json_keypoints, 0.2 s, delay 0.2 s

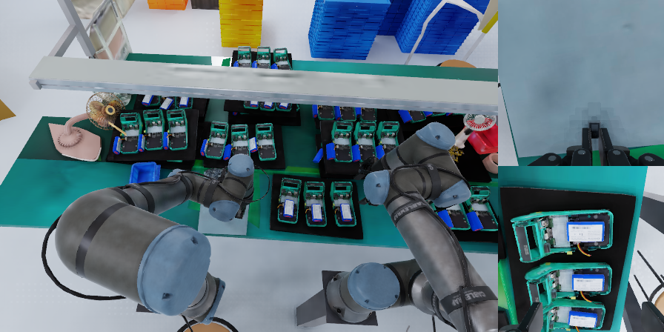R 292 -315 211, 0 26 -97, -100 -2 0, 87. L 278 69 31, -1 0 -100, 99 -14 -1, 10. Camera -159 47 1005, 55 1 -83, 5 -100 3
{"right": {"points": [291.6, -345.7, 326.5, 345.2, -313.7, 210.9, 238.2, -315.4, 210.4]}, "left": {"points": [278.5, 69.3, 150.8, 292.8, 67.3, 30.7, 262.9, 71.5, 30.9]}}

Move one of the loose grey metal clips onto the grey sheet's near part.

{"right": {"points": [291.7, -345.4, 326.6, 345.4, -313.6, 210.9, 238.0, -315.3, 210.4]}, "left": {"points": [264.0, 69.3, 139.6, 274.8, 67.6, 19.6, 252.5, 70.7, 19.6]}}
